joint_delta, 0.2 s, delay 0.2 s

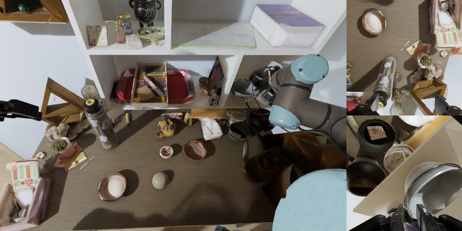R joints 63 -90 115 -153 -82 22, 610 -424 293, 61 -16 -78, 61 72 33, 24. L joints 73 -126 112 -102 -82 -15, 374 369 423, 45 0 -89, 0 100 1, 88. Camera 81 -3 765, 64 -5 -76, -5 -100 3

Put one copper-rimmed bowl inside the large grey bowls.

R433318598593544450501
